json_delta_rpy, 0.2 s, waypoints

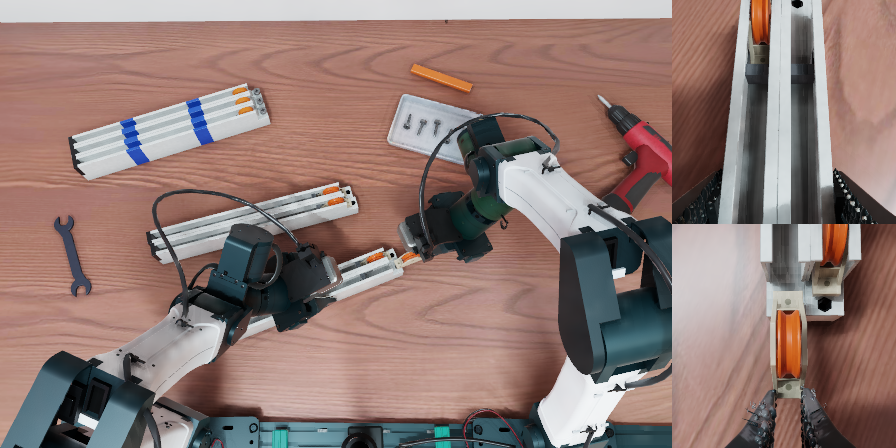R 286 -103 48, -20 47 -86, 93 38 -1, 13. L 229 65 41, 26 -66 -70, -93 -37 0, 42. Camera 21 10 900, 34 4 -94, 1 -100 -4

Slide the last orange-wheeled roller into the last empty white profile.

{"right": {"position": {"x": -1.7, "y": 0.7, "z": -6.1}, "rotation": {"roll": -0.4, "pitch": 0.2, "yaw": 0.0}, "grip": 0.00}, "left": {"position": {"x": 0.0, "y": -0.1, "z": 0.0}, "grip": 0.00}}
